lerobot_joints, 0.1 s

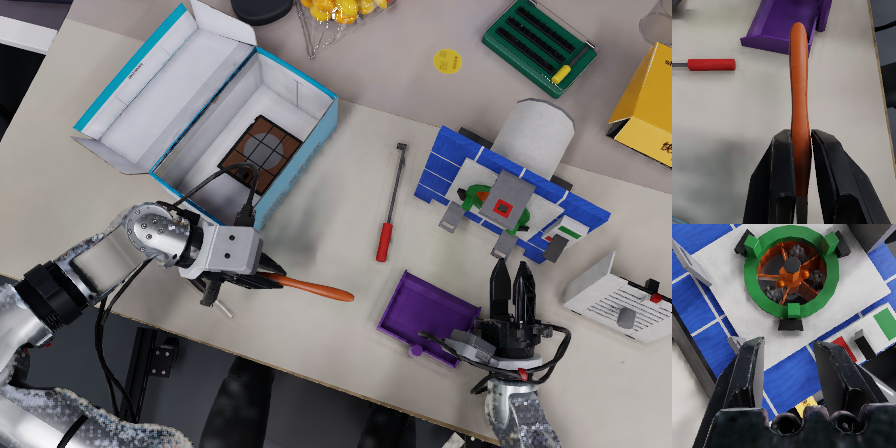R joints -23 -54 46 2 -15 -10 -41, 359 -132 94, 88 38 28, -6 -50 87, 31. L joints -35 95 -39 -16 -60 6 -58, 237 132 93, 13 -78 -61, -99 -16 -1, 12. Camera 140 12 807, 25 11 -96, 39 -92 0
{"right_j1.pos": -23.2, "right_j2.pos": -54.0, "right_j3.pos": 46.2, "right_j4.pos": 1.6, "right_j5.pos": -14.9, "right_j6.pos": -9.6, "right_j7.pos": -40.8, "right_grip.pos": 37, "left_j1.pos": -35.3, "left_j2.pos": 95.2, "left_j3.pos": -39.5, "left_j4.pos": -15.6, "left_j5.pos": -59.8, "left_j6.pos": 5.7, "left_j7.pos": -58.2, "left_grip.pos": 14}

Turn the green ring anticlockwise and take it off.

{"right_j1.pos": -23.6, "right_j2.pos": -54.0, "right_j3.pos": 46.1, "right_j4.pos": 1.0, "right_j5.pos": -14.9, "right_j6.pos": -9.6, "right_j7.pos": -40.6, "right_grip.pos": 36, "left_j1.pos": -35.3, "left_j2.pos": 95.2, "left_j3.pos": -39.5, "left_j4.pos": -15.6, "left_j5.pos": -59.9, "left_j6.pos": 5.6, "left_j7.pos": -58.2, "left_grip.pos": 0}
